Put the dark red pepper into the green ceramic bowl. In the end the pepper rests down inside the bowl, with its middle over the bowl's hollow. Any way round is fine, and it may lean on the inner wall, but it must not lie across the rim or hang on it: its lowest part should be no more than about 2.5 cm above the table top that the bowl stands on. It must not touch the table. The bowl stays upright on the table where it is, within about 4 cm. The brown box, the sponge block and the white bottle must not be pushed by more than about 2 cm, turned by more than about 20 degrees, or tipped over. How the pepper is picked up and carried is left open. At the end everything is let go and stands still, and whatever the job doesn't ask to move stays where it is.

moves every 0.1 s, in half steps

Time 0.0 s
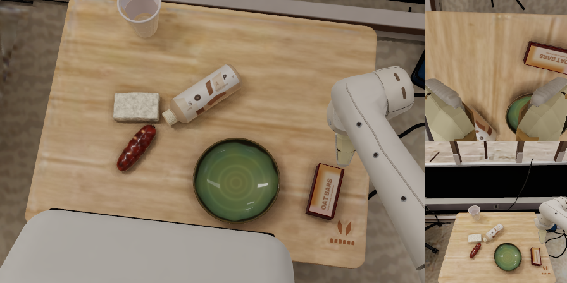C576 R573790333506598517494517402147e573688234

R475510511498494500500e500504516
R405536535494476501500e495518561
R309568557488450501500e482536621
R225592559484430502500e460554670
R178598538482416500500e430564695
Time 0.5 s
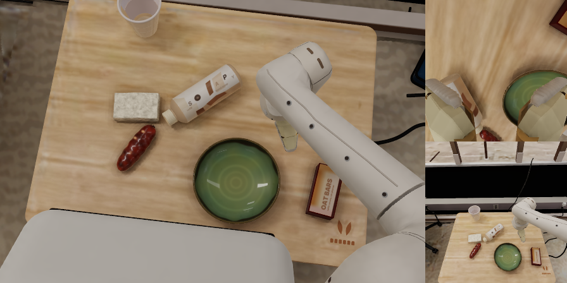C576 R533804342502599510530509405147e568695258

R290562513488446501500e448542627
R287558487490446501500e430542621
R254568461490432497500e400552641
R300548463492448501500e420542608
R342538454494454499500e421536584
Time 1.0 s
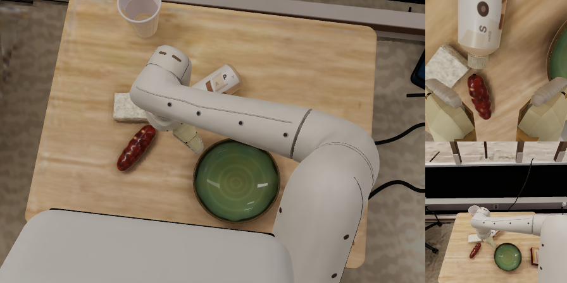C576 R481818338500600502571502430147e549707289

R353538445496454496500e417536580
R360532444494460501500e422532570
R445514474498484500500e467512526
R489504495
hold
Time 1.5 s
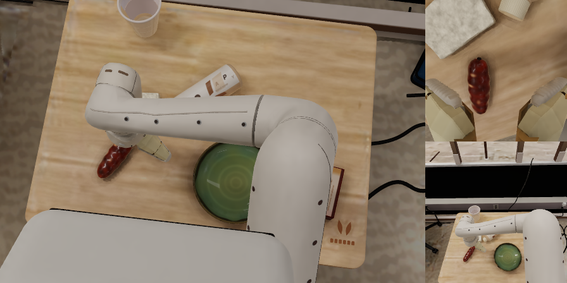C576 R462822330500600500584500446147e538711299

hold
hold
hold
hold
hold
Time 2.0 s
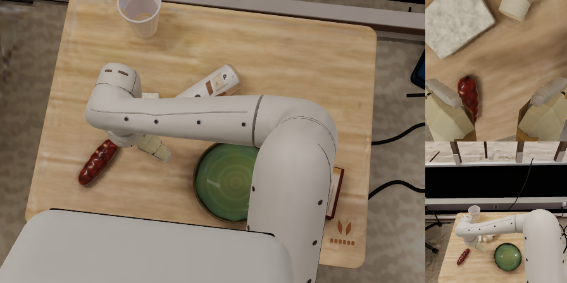C576 R462822330500600500584500446147e537711300

hold
R471500489e483506512
R405500465e442520539
R356498440e406530555
R374498442e415526546
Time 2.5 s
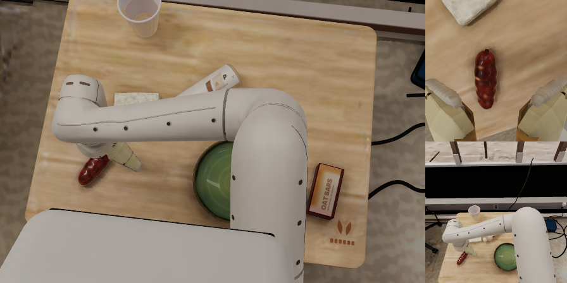C576 R446822325500600500583500444147e529714305

R440498469e458512521
R487500493
hold
hold
hold
R502504500500500500460
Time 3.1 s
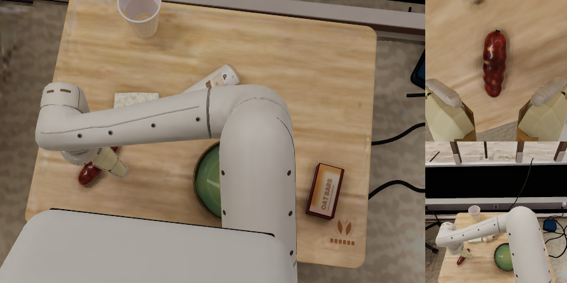C576 R439822321500600500584500446147e523716308

R502508500500500500460
R502512500500502500460
R502516500500502500467
R502516500500500500479
R500514500498500500492e492494503
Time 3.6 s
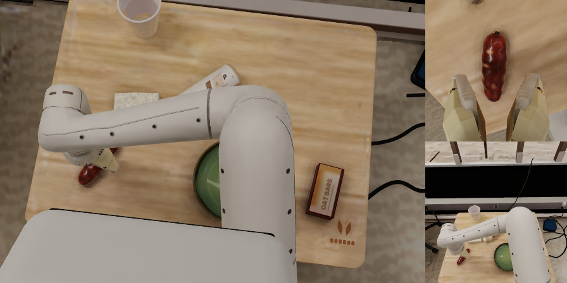C576 R439825321499600500584500445080e523717309

R500510498e490490501
R500508500
R500510500
R500510500
R502506500
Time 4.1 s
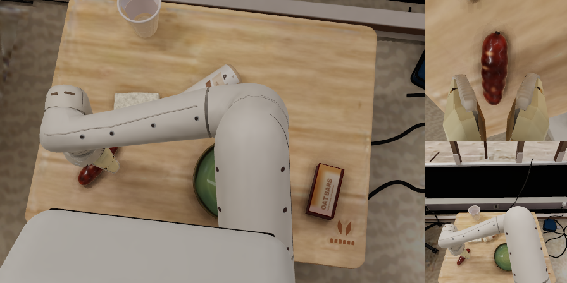C576 R439827321500600499584500445080e522717309

hold
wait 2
R500512500
R500524500
R500528498
R500524498
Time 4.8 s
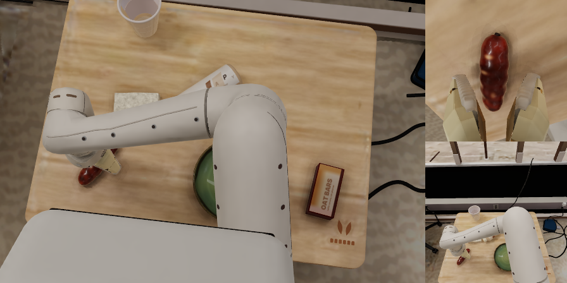C576 R439832321499600500584500445080e521719310

R500520498
R500512498
R500508498
R500510500
R500512500
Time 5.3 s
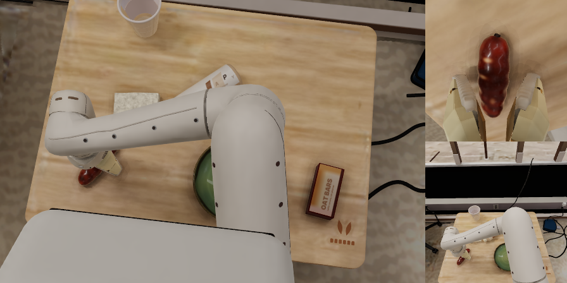C576 R439835321499600499584500445080e521721311

R500512498
R498512498
R500508498
R500504500500500500460
R500500500500500500460
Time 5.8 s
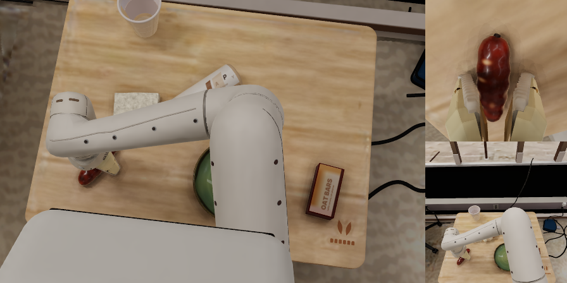C576 R439836321500600499584500445056e520722312

R500500500500500500460
R500500500500500500460
R500500500500500500460
R500500500500500500460
R500500500500500500460
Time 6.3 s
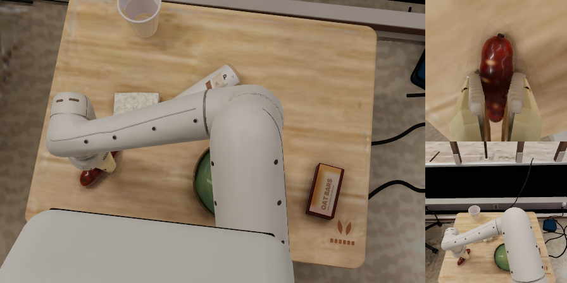C576 R439836321500600499584500445044e521721311

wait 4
R514450502e520468480
R542358497e557414439
R552332498e569398421
R530404502e541442451
R510474503
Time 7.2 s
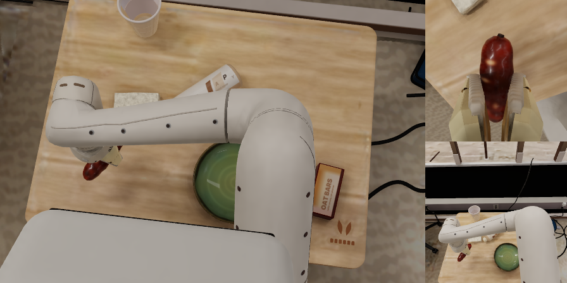C576 R446813320499600499584500445044e530708301

hold
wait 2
R519502504e513498492
R564508511e547492472
R625516518e590486441
R679524515502502500490e620482409
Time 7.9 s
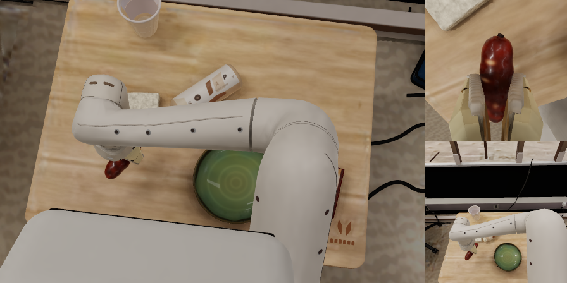C576 R462815322499600499585501447044e541706293

R713528499e635478381
R727528475e631476362
R718526456500506498490e614474354
R690522441500506498490e588478361
R646516442500506498490e563482384
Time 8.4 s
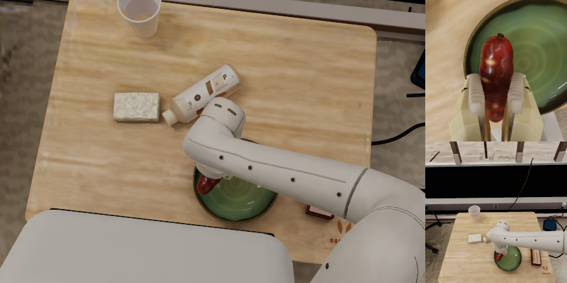C576 R508822314499600500585501447044e567701264

R592510459e536488425
R536504484e514494468
R508500497
hold
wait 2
R500508500
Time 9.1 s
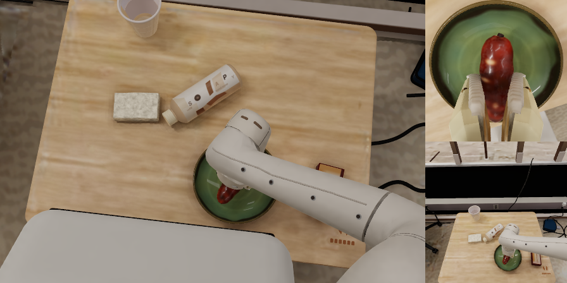C576 R519823309500600500584500446044e572700255

R500518500
R500526498
R500528498
R498516498
R498514498
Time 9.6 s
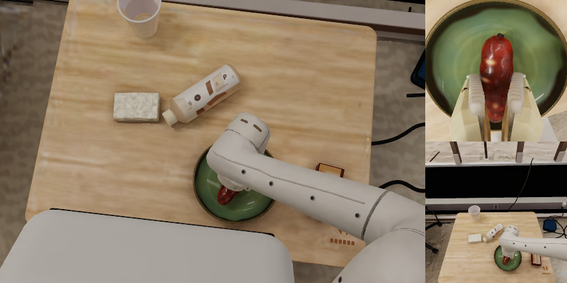C576 R520827309500600500584500445044e573702257

R498516500
R500518500
R500512500
R498510498
R498510500
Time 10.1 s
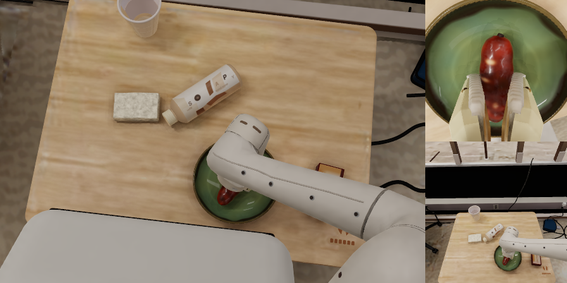C576 R520830309500600500584500445044e573704258

R498512500
R500514500
R498512500
R498506498500500500526
R498502498500500500526
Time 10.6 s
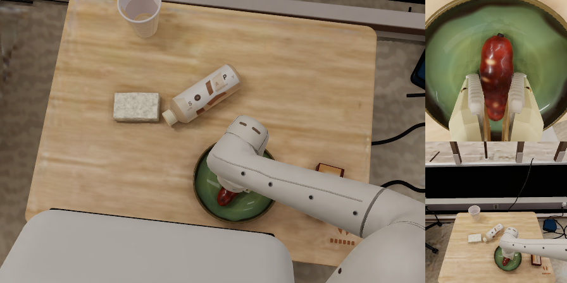C576 R520832309500600500584500445055e573705259

R500502500500500500522
hold
hold
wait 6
R503454506e495476478
R507352511e483422425
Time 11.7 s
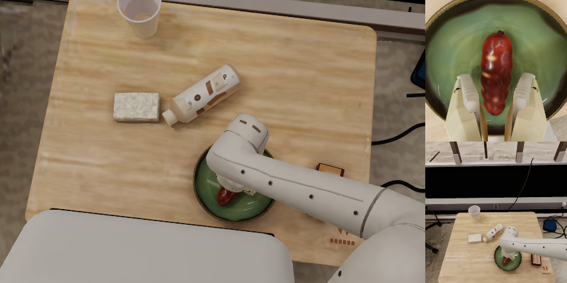C576 R519826309500600498584499446068e572702257

R505268509e466382381
R500296500e463398392
R500400498e479450444
R504476498
R502498500
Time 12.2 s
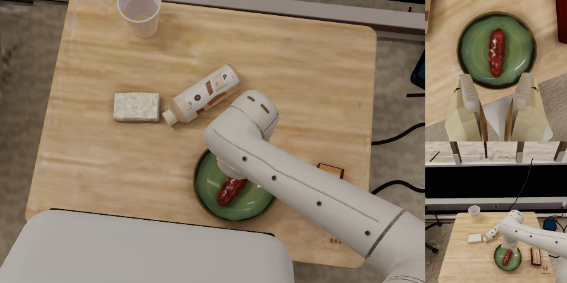C576 R519795309500600500584500446068e567687241

R502498498
hold
hold
hold
hold
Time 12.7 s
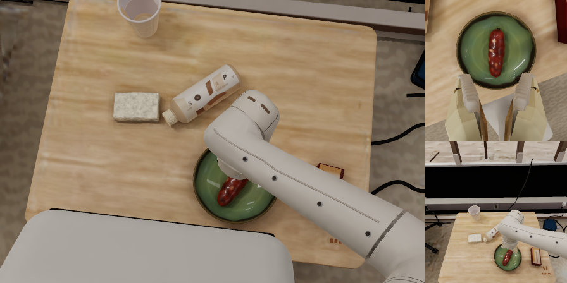C576 R520795309500600500584500445068e567687240

hold
hold
hold
hold
hold
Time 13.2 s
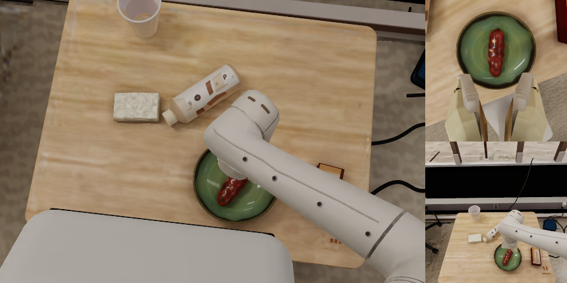C576 R520795309500600500584500445068e567687240

done
